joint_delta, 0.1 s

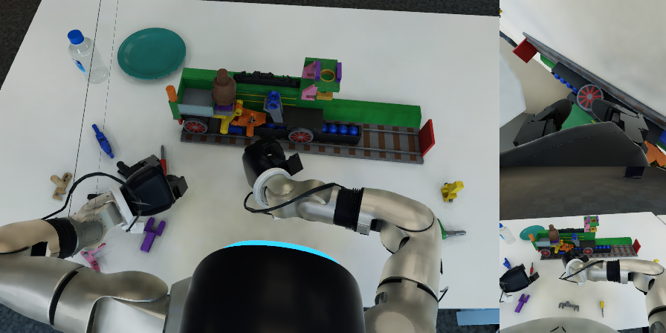R joints -60 -27 86 -5 -88 -10 42, 339 -20 65, 74 -54 -40, 22 75 -62, 26, tips -15 62 132, -15 96 129, -51 38 63. L joints -26 84 -86 -10 69 27 44, 264 234 36, 66 23 -71, 28 -96 -5, 29, tips 5 61 126, 6 97 133, 43 37 57. Camera -4 10 699, 44 6 -90, 14 -99 0

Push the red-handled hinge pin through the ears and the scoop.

R547429485407474561550511t500499500i500500500 L499501499493506501496508t500500500
